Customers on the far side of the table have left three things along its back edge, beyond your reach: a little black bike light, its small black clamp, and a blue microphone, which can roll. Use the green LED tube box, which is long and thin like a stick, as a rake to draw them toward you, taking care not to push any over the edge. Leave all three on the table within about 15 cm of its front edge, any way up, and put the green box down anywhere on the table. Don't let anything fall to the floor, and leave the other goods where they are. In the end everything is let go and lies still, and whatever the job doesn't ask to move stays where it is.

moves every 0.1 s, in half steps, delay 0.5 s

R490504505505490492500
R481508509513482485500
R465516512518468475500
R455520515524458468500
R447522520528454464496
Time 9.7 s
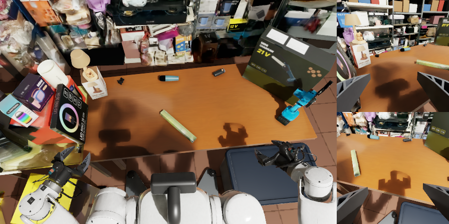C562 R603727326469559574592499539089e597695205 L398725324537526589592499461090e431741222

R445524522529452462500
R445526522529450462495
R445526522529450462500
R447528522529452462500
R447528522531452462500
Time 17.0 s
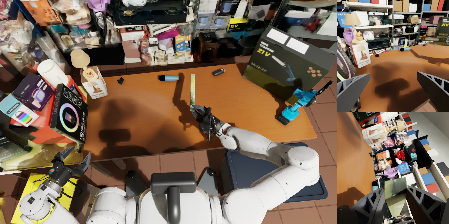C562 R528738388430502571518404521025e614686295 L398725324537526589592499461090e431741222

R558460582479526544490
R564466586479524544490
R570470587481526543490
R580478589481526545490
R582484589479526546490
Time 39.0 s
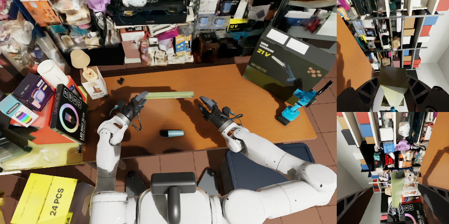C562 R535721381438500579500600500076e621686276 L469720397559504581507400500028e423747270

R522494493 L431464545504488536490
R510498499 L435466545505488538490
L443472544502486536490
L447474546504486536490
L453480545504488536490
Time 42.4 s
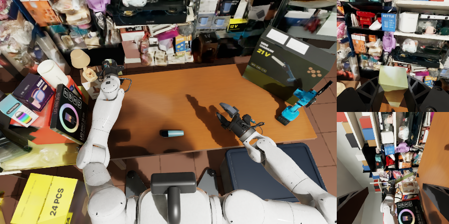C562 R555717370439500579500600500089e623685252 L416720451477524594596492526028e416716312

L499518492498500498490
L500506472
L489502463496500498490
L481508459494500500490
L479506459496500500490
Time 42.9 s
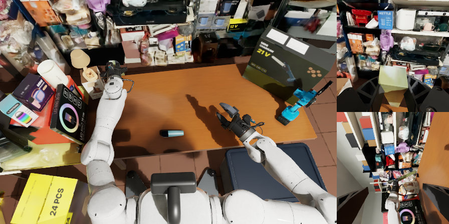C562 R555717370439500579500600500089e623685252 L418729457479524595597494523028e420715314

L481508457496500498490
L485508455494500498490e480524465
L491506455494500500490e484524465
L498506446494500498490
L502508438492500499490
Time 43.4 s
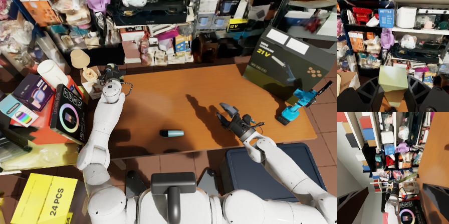C562 R555717370439500579500600500089e623685252 L416729450479526594597494523028e415718309

L503504434494500498490
L505506431494500498490
L505508433492500499490
L504508438492500501490
L503506454e496520468
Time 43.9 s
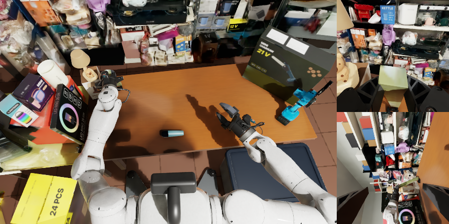C562 R555717370439500579500600500089e623685252 L414728438479531593597495524028e409723301

L502506466496500498490e502518476
L503510482
L502508494
L500506498
L500504498
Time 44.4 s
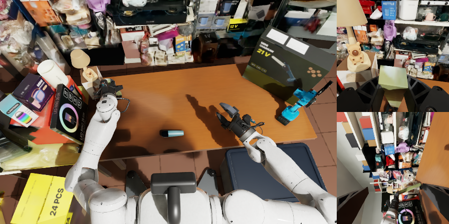C562 R555717370439500579500600500089e623685252 L415727422479535591597496524028e404726291

L500506498
L500506498
L500504500
hold
hold
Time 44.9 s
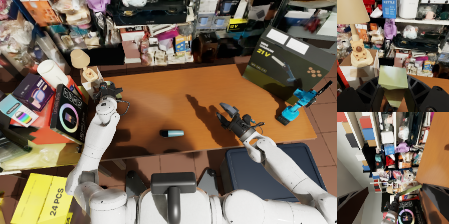C562 R555717370439500579500600500089e623685252 L416728419479537591597496524028e404728288

L495502512
L490500523
L481496519
L477494512
L483494491498500502490
L492492476496500502490
L504494466494500500490
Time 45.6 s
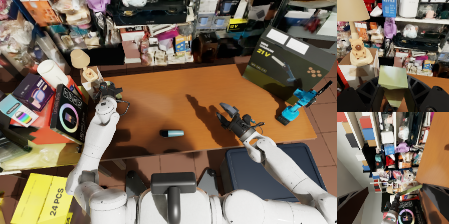C562 R555717370439500579500600500089e623685252 L415729420479538590597495524028e404728288

L503498460494500500490
L505496450494500498490
L502500442490500499490
L504500440490500501490
L504498440490500501490
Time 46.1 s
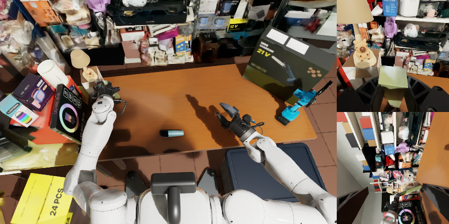C562 R555717370439500579500600500089e623685252 L412728419479539590597496524028e402727288

L506500439490500499490
L506498439490500499490e468478466
L506500439490500501490e457466465
L502498438490500503490
L504502438490500501490
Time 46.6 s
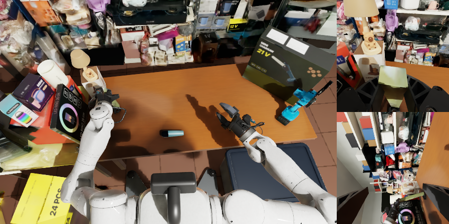C562 R555717370439500579500600500089e623685252 L413728405480547586597497525028e400728281

L504502440490502501490e463462464
L504502440488502501490e457448463
L498500438488500503490
L502500444490500503490
L504504446492500501490e470448466
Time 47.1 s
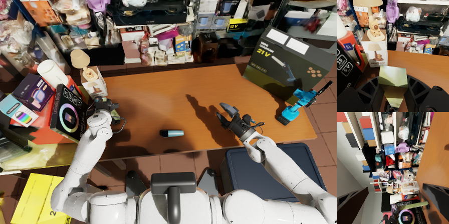C562 R555717370439500579500600500089e623685252 L415727390480555581597498525028e394724273

L503504460494500500490e468442470
L498504470494500504490
L499504484
L500502494e494488496
Le496488498
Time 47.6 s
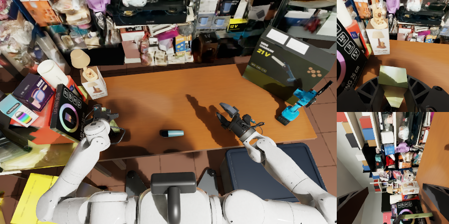C562 R555717370439500579500600500089e623685252 L417728375481562576597499524028e387716265

hold
hold
hold
L509480511
L519462521
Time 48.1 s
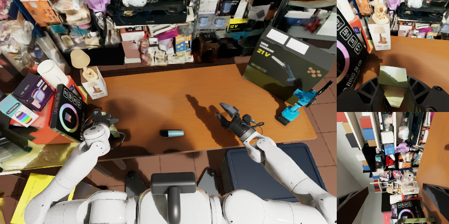C562 R555717370439500579500600500089e623685252 L417728370481564574597500525028e383709262

L521436547498494494490e506476594
L527424566495488488490e512458621
L512440589488470473490
L503468602477456459490e523396629
L491492601469446452490e532396620
L485504599466440448490e544410613
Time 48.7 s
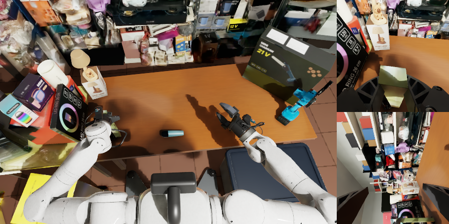C562 R555717370439500579500600500089e623685252 L419726372481567572597500525028e383706268

L486518583466438450490e551436597
L494528561471448458490
L512558533471456456490
L519576521469454456490
L530588504467454456490
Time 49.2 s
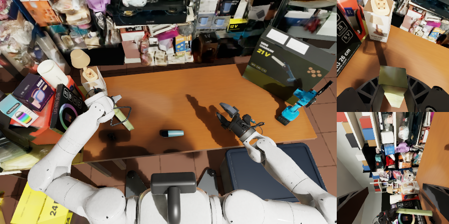C562 R555717370439500579500600500089e623685252 L422725388486584552584482552028e387694292

L540594493467454454490
L551600482469456454490
L562604474469454456490
L578606463467456456490e528584494
L587604458467458456490e531598484
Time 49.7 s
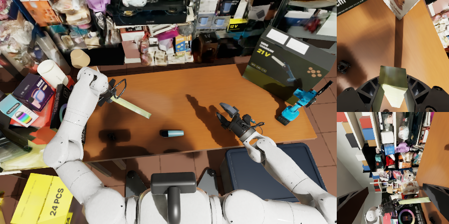C562 R555717370439500579500600500089e623685252 L424738399507597523540476588028e399690309

L597598451469460458490
L597588451473464462490
L564578466482480475490
L533578480491492489490
L512556493e534538496
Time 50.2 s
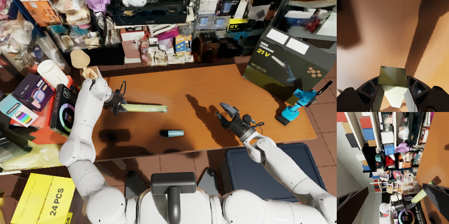C562 R555717370439500579500600500089e623685252 L440761394540591507493496600028e406703311

L506538496e534532498
L508516497
L504506498
hold
hold
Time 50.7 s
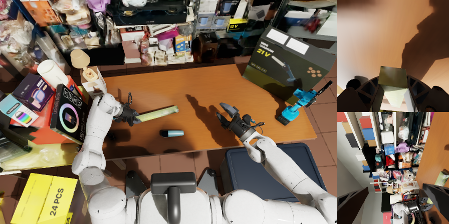C562 R555717370439500579500600500089e623685252 L455782387558582504473514595028e412720306

hold
L502500500500500500523
L502500500500500500523
L500500500500500500519
hold
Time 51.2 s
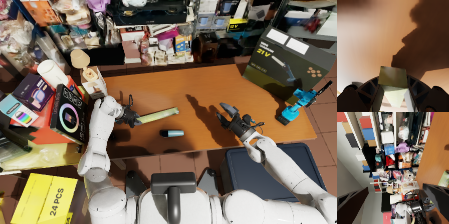C562 R555717370439500579500600500089e623685252 L456785386559581504473515595028e415724305

hold
hold
hold
L488482499500500500509
L476466498500500500509
L460446501500500500519
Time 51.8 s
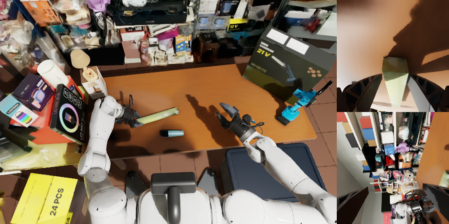C562 R555717370439500579500600500089e623685252 L456785386559581504473515595050e415723305

L452436501500500500515e470474498
L458444505502500500515e470472498
L468458502502500500508
L484482499
L492494501
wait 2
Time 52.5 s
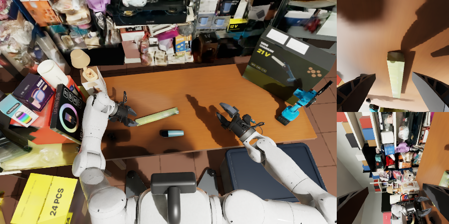C562 R555717370439500579500600500089e623685252 L449775386559581503474516595074e411720305

hold
hold
hold
hold
hold
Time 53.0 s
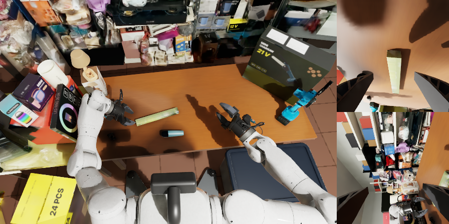C562 R555717370439500579500600500089e623685252 L446771386559581503474516595080e408717305

hold
hold
hold
hold
hold
